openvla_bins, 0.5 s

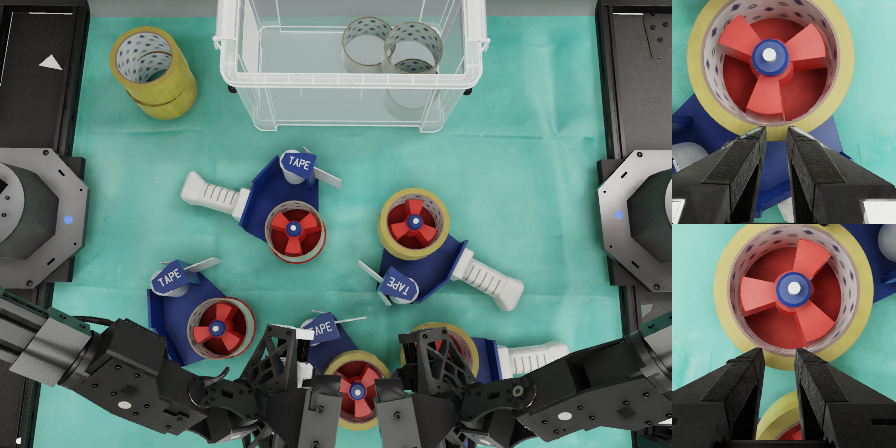R 70 211 580, -52 24 82, -17 -97 18, 13. L -19 209 589, 57 22 79, -15 97 -17, 10. Camera 687, -1 -19 -98

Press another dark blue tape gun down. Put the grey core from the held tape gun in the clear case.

128 128 127 128 128 128 47 128 128 128 129 127 127 43
